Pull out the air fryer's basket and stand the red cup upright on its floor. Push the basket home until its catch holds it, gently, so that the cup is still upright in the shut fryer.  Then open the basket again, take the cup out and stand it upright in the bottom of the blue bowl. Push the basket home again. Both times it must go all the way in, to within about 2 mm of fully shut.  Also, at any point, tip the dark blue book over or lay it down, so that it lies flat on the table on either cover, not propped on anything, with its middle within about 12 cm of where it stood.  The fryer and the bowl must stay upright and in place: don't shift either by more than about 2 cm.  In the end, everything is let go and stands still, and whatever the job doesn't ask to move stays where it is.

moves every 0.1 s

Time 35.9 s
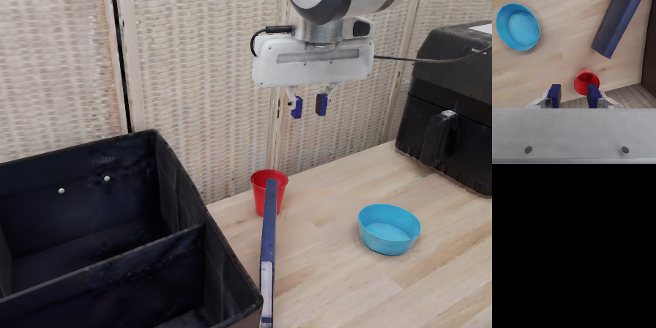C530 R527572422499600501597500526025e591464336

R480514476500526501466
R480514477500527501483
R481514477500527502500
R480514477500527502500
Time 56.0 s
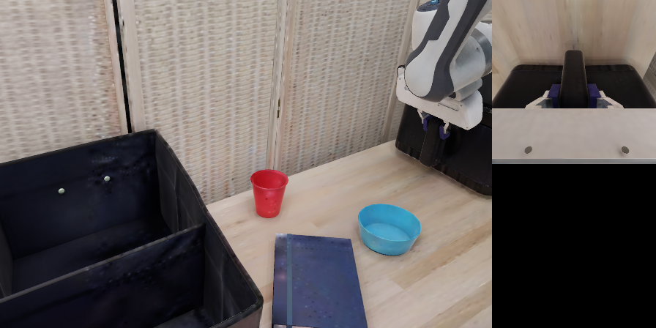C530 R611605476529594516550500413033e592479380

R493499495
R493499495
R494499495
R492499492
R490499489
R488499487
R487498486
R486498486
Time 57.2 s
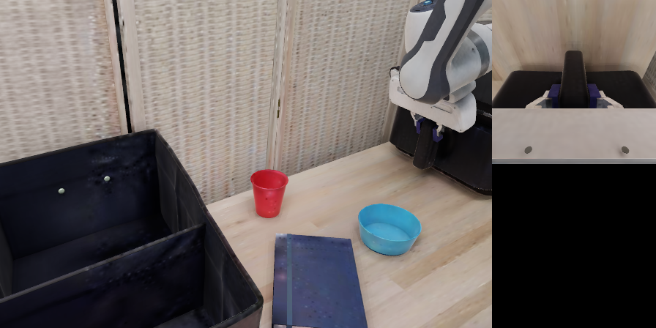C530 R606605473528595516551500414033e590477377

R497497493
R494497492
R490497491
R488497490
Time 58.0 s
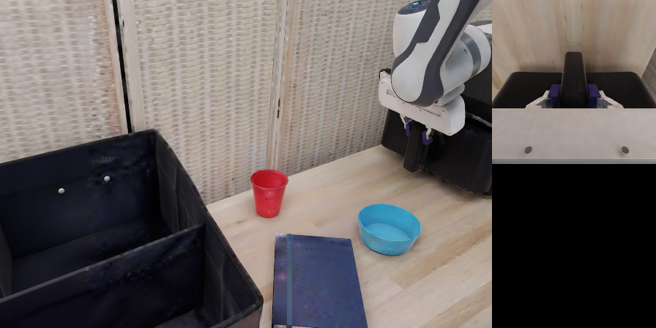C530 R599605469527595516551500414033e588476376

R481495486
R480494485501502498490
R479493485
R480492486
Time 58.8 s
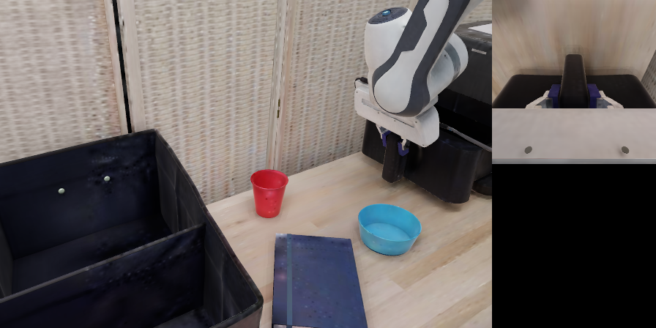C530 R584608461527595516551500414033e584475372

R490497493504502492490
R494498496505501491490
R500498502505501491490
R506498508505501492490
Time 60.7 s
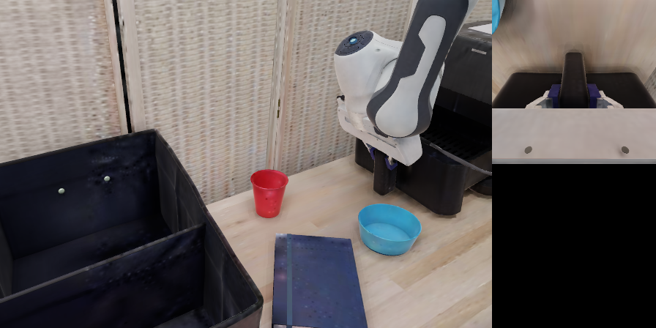C530 R577613456540589523550500413033e575477372

R508496511501500497490
R505496507
R503496505
R503497504
R503497504
R503497504
R503497504
R503497504
R503497504
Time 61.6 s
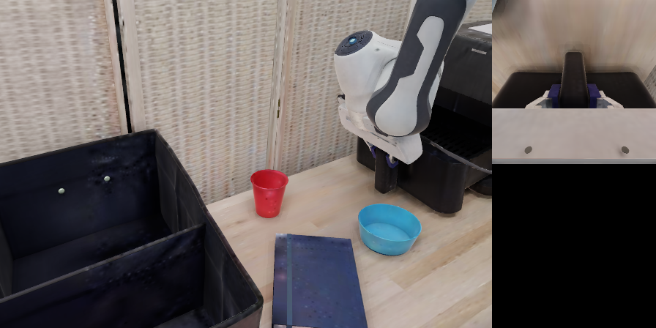C530 R578613457540589523549500413033e575477373

R503497504
R503497504
R503497504
R503497503
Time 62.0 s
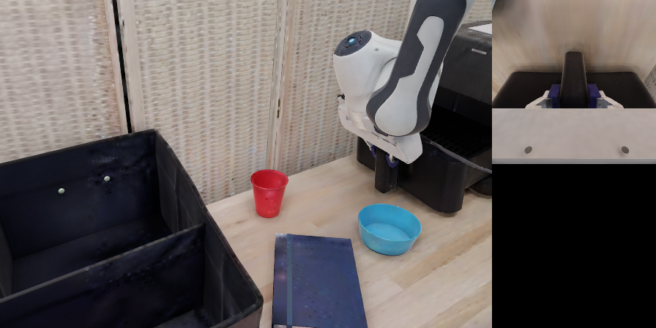C530 R578613457541588523550500413033e575477373

R503497503
R502498503
R502498502
R502498502
R502498502
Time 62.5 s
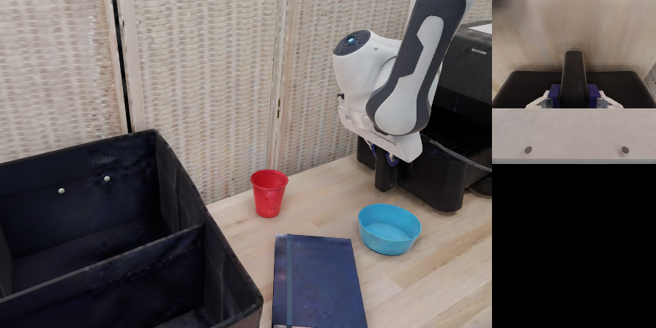C530 R578612458542588524550500413033e575477373

R502499501
hold
R500500498
R500500497
R500500497
R500500497
R500500497499500501523
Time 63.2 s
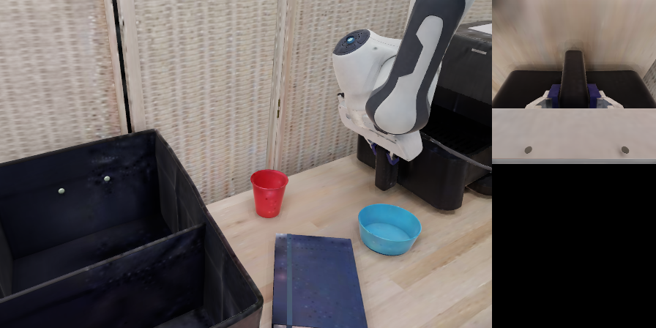C530 R579612459542587524550500413033e574478373

R500500497499500501523
R500500496499500501520
R497503493
R495506489499499503500
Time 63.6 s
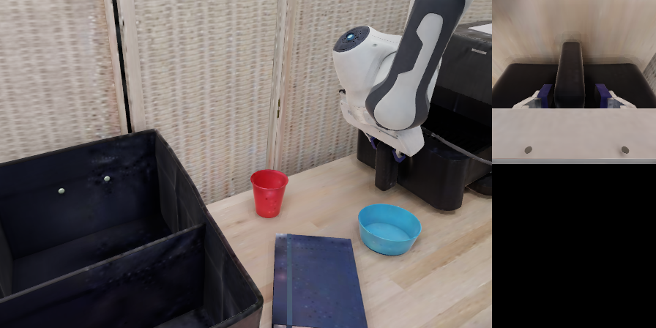C530 R580610461544586524549499413055e575478373

R494507488499499503500
R493507487499499504500
R490495486499500504520
R487484484499500504520
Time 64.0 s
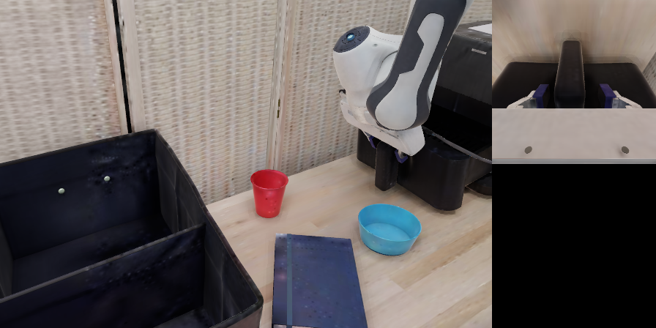C530 R581610461544586525550499413065e575478373

R485470482497497504510
R482460480495493504500
R473460475491487505500
R466465469488482506500
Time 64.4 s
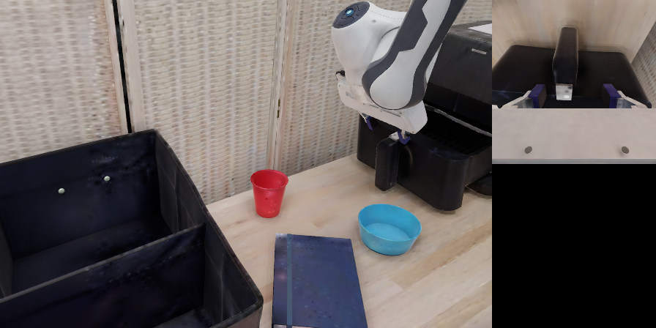C530 R578598463544586526557496418075e579473367

R456484463487480506461
R449500460486479506461
R454511462488484506475
R452517464488484505494
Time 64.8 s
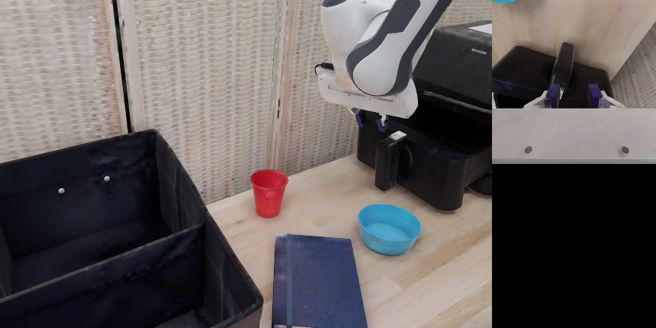C530 R567594458537589526572489432037e581470361

R451518465488483505500
R457517469489485505500
R455517469489484504500
R453519470488483504500
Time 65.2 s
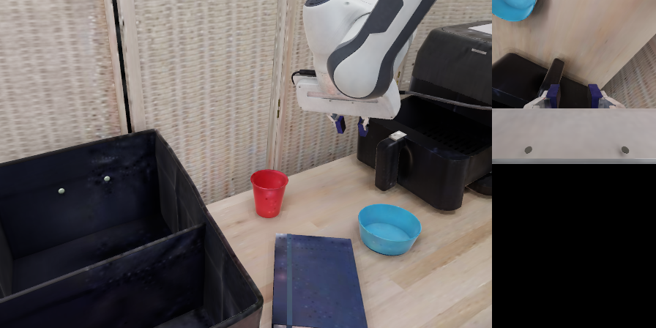C530 R557595454533591524582485444036e579470360

R457519472489486504500
R454520472488485504500
R452520474488484503500
R456519477489485503500
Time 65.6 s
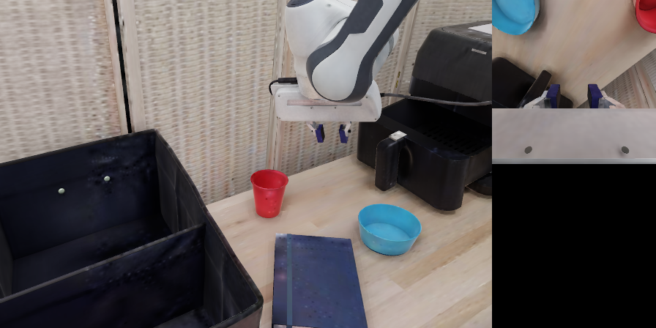C530 R544597449528594521591481463036e576471360

R454519477489485503500
R451520477488483503500
R457519478489486503500
R454519477489485503500
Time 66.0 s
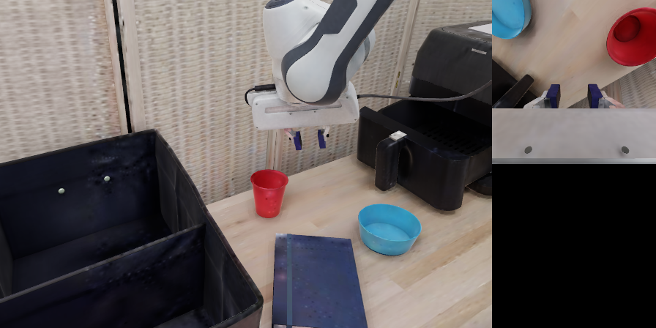C530 R533599445524595517596479481036e573473362

R452520476489484503500
R457518478489486503500
R455519477489485502500
R456518478489485502500
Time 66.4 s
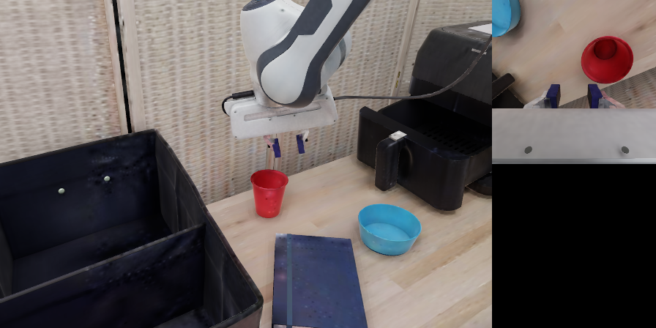C530 R522601442522597514598478499036e569475364

R457518478489486503500
R467517481491491503500
R471516482492492503500
R475515482492493503500
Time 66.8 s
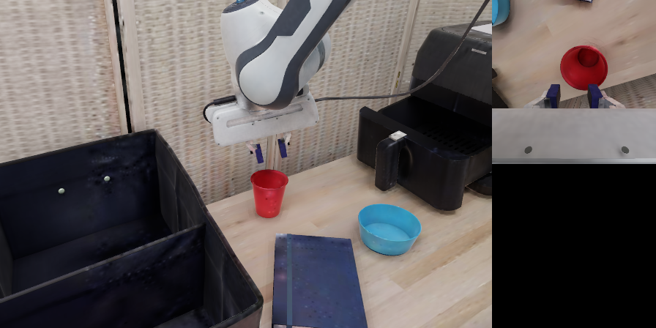C530 R513603440520597511597478512036e566477366

R476514481492494503500
R477514481493495503500
R479513482493496503500
R480513483494496503500
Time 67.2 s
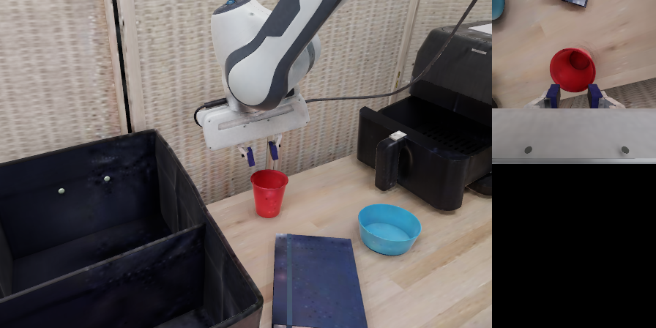C530 R510604439520598510596479518036e564478367

R481513483494497503500
R482513483494497503500
R482513483493497503500
R485512483494498503500
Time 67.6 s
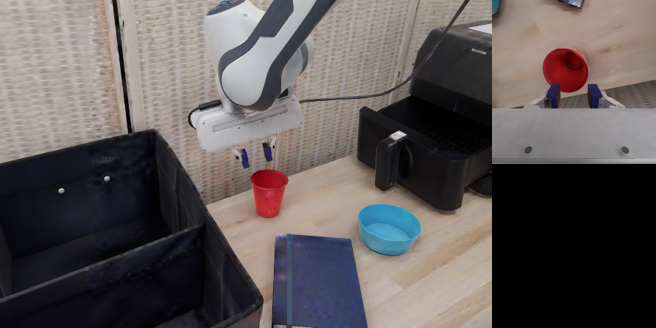C530 R506604438519598508595479523036e563479368

R488512484494499503500
R490511485495501503500
R491511485495501503500
R491511485495501503500
R492511485495501503500
R492511485495501503500
R491511485496501503500
R491511485496501503500
R491511485496501503500
R491511485496501503500
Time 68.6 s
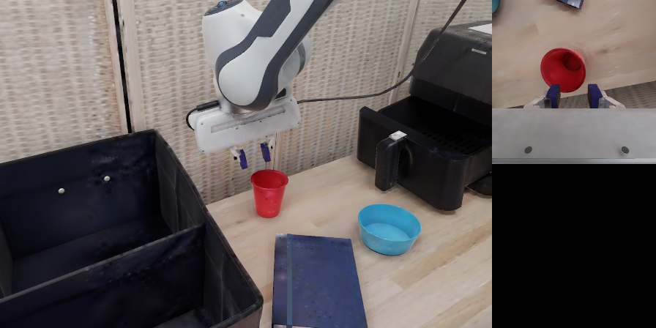C530 R506605438519598508595479524036e563479368

R491511485496501503500
R493510487496501503500
R495507491498501502500
R498503496
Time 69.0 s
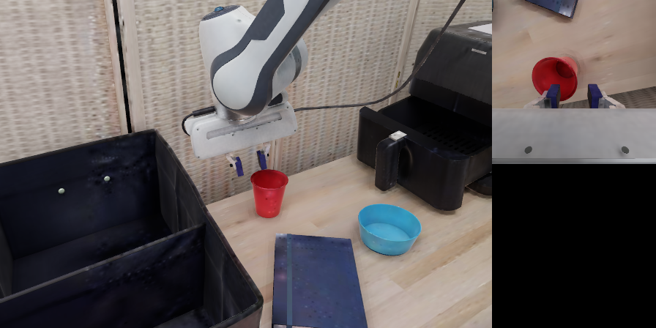C530 R504607434519598504595481524036e562480369

hold
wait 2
R501510500
R503518500
R504520500
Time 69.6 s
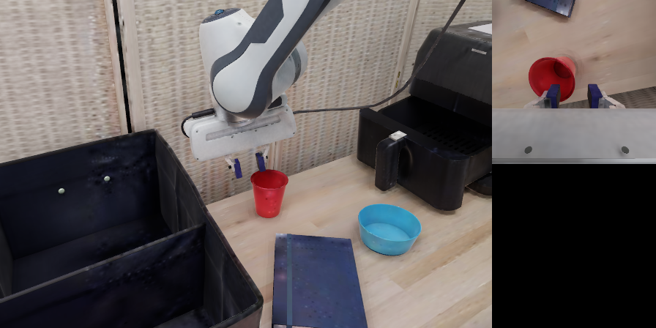C530 R503609434517598504595482524036e561481369

R506522500
R507520501
R507517501
R506511501
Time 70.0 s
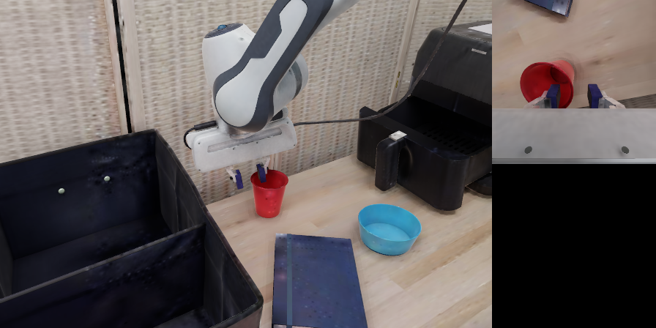C530 R504614434517598503595483524036e559483372

R506509501
R505508501
R506509502
R506510502
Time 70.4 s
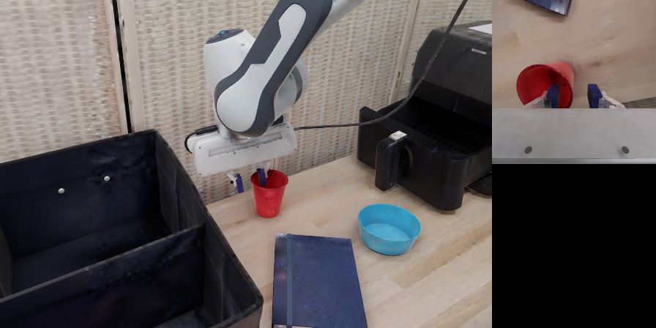C530 R504617434517599503596483524036e559484373

R506511502
R506509502
R505506502
R505503502
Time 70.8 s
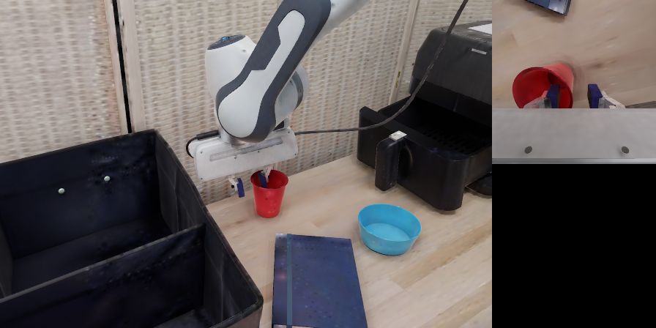C530 R504619434517599502596483524036e558485374

R505501502
R504500502
R504500502
R504500502
R504500502
R504500502
R505500502
R504500501
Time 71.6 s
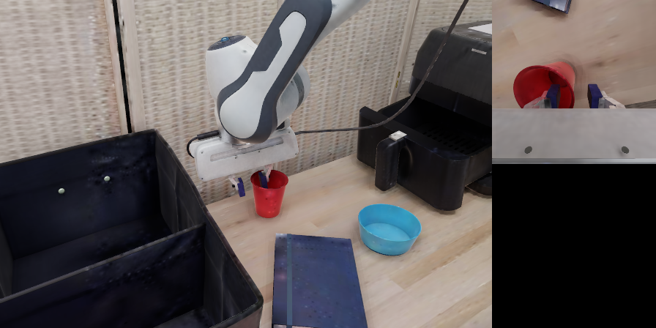C530 R505620435517598504596483524036e558485374

R503500499
R502500498
R502500498
R502500498
R502500498
R502500498
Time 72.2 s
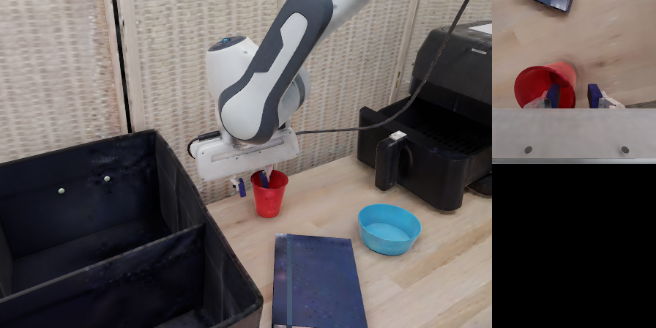C530 R505620435517598504596482524036e558485374

R502499499
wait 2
R500498500
R500498500
R500498500500500500463
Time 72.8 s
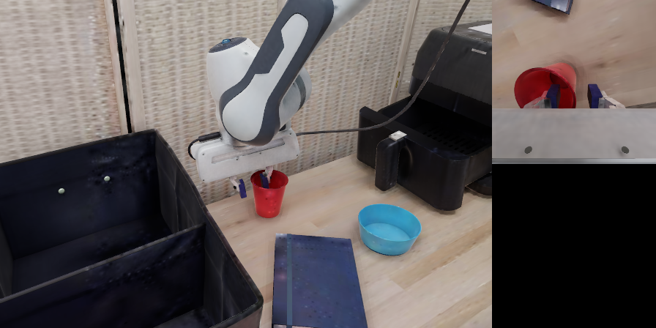C530 R506620435517598504596482524029e558485374

R500498500500500500463
R500498500500500500479
R500498500500500500494
R500498500500500500494
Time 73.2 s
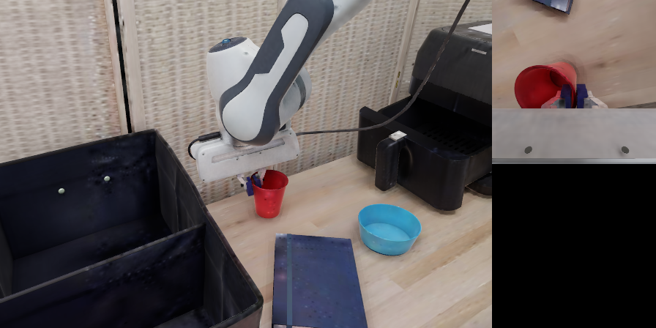C530 R505620435517598504596482524006e558485373

R500498500500500500494
R500486500
R500473500
R501454500
R502438498
R502424495
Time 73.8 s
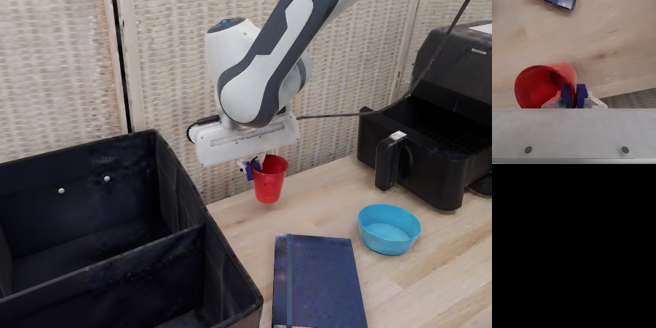C530 R505609437518598507596481523006e562481369

R502416493497499500494
R508414494496499501494
R513416496496499501494
R525438502497506501494
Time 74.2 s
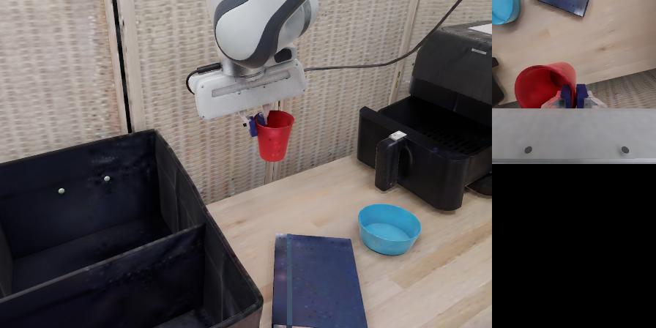C530 R507585437518598507596480522006e570472359

R534459507498513501494
R532480507498514501494
R536495508498516501494
R538501508498517501494
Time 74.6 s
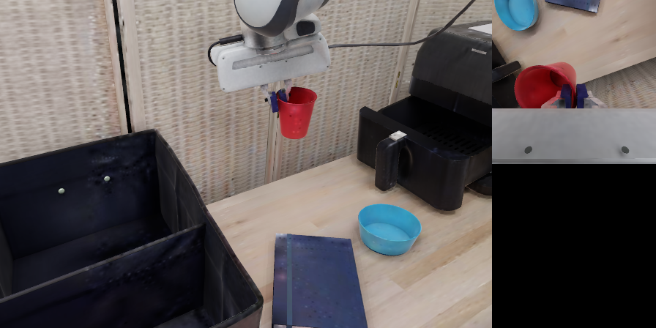C530 R518577441520598507598480509006e576469355

R541501509498519501494
R543499511499519501494
R544497512500519501494
R544496512500519501494
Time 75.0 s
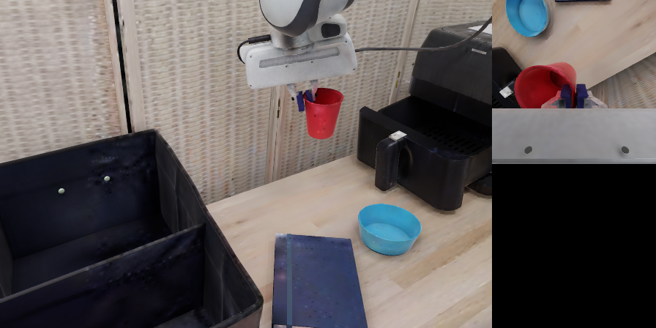C530 R530578445522598504597479492006e578469356

R544496511501519501494
R544496512501519501494
R544497512501519501494
R544497513502519501494
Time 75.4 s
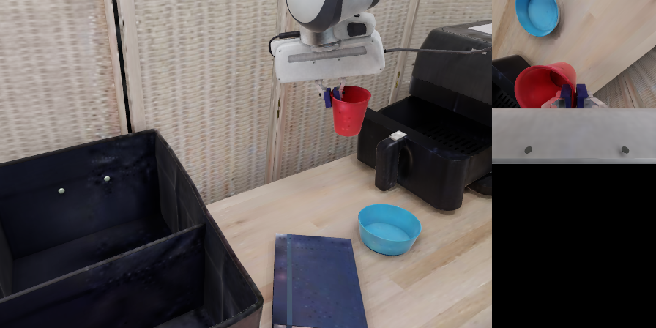C530 R546578450523597501593479470006e582468356

R544497514502519501494
R543497514502518500494
R543497515502518500494
R543498515503518500494
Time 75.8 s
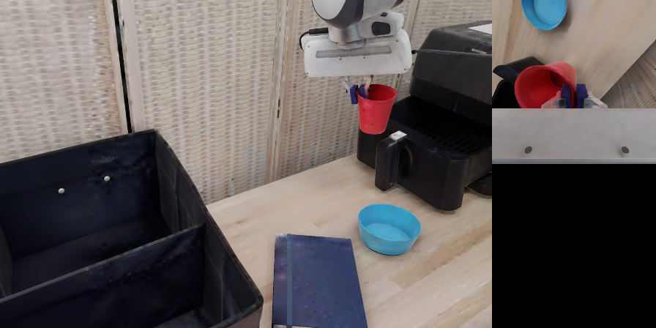C530 R560578455523597498585479452006e584468357

R544498516503518500494
R544498518503518500494
R544499519503518499494
R543499520503518499494
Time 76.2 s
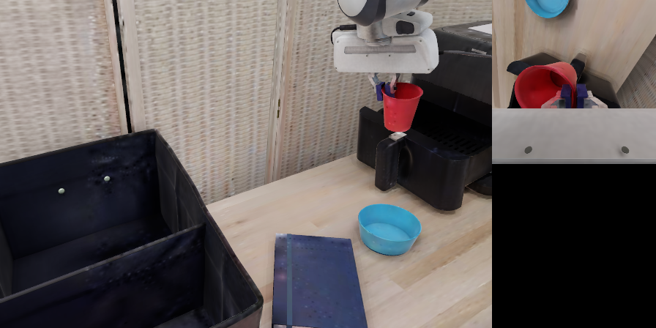C530 R572578458523597497576480438006e587468357

R543500522502518499494
R543500524502518499494
R540501525502517499494
R529502523501513499494
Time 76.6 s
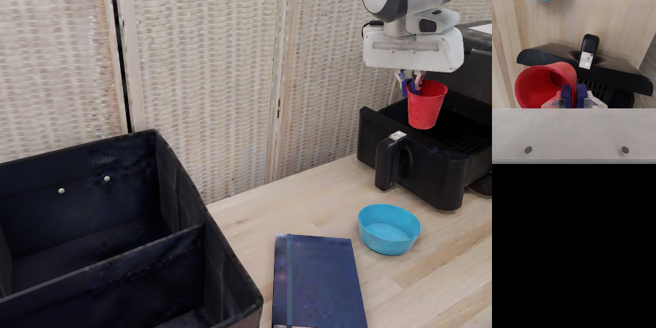C530 R588577462523597495562482423006e589469359

R523503521501511499494
R518504520501509499494
R516503519500509500494
R515503518500508500494
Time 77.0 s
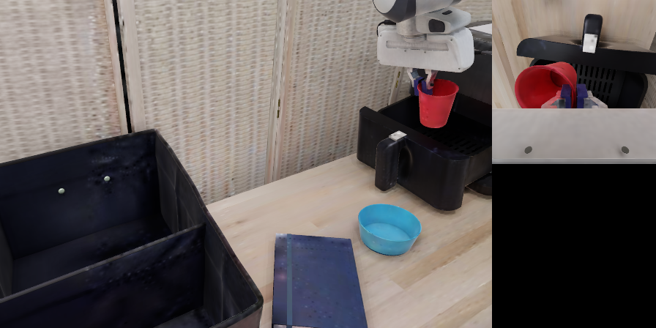C530 R594577465524597495554482418006e589469361

R513503517500507500494
R510502515500506500494
R508502514500505501494
R507502514499505501494
